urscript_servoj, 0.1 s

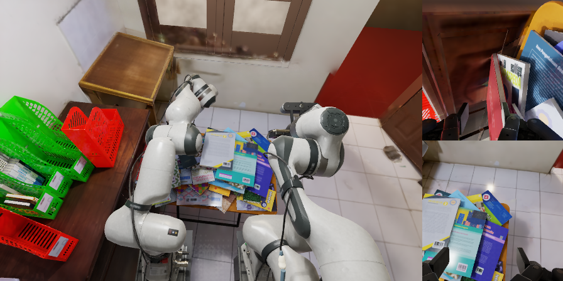R joints -1 -64 -9 -162 -6 127 -5, 351 -272 417, 49 0 -87, 0 -100 0, 89. L joints -8 67 -12 -54 47 62 -50, 571 256 124, -57 72 -40, 11 -41 -90, 49. Camera -151 20 1129, 56 0 -83, 1 -100 1
servoj([-0.0193, -1.1203, -0.1628, -2.8273, -0.1071, 2.2127, -0.0903]) # right
rq_move(1) # right
servoj([-0.1437, 1.1683, -0.2161, -0.9473, 0.8164, 1.0807, -0.8653]) # left
rq_move(116) # left

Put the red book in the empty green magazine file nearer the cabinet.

servoj([-0.1763, 1.2374, -0.1898, -0.8482, 0.8350, 1.0317, -0.8440]) # left
rq_move(115) # left
